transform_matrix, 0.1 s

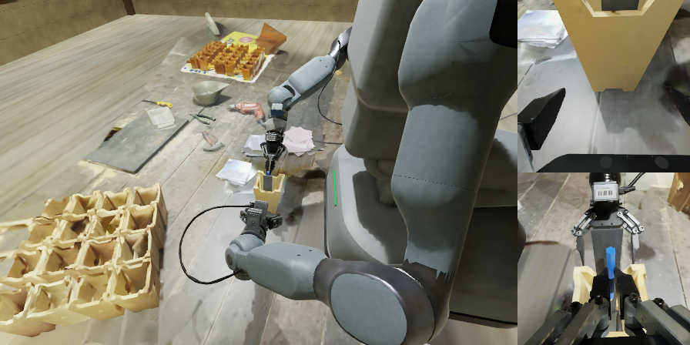R 269 -31 202, 2 82 -57, 100 -2 1, 7. L 271 48 93, -2 -86 -51, -100 3 -1, 101. Camera 198 572 809, 12 -70 -70, -98 -17 0
right matrix: 0.004 1.000 0.024 0.269 0.568 -0.022 0.823 -0.031 0.823 0.010 -0.568 0.202; gripper: 0.007
left matrix: -0.020 -1.000 -0.023 0.271 -0.513 0.030 -0.858 0.048 0.858 -0.006 -0.513 0.093; gripper: 0.101

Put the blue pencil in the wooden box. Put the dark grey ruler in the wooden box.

right matrix: 0.010 1.000 0.025 0.269 0.570 -0.026 0.821 -0.031 0.822 0.006 -0.570 0.165; gripper: 0.000
